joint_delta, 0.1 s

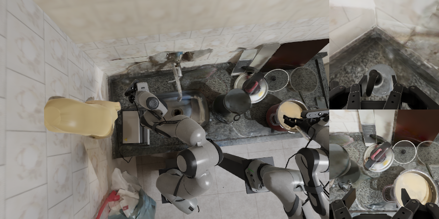R joints -5 -65 -6 -160 -3 125 -8, 348 -362 416, 49 -3 -87, -1 -100 3, 88. L joints -47 35 58 -126 -48 171 -2, 631 514 175, 42 38 -82, 70 -71 3, 52. Camera 311 334 1440, 14 -1 -99, -11 -99 0

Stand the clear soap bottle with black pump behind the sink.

L520514480503494521516459
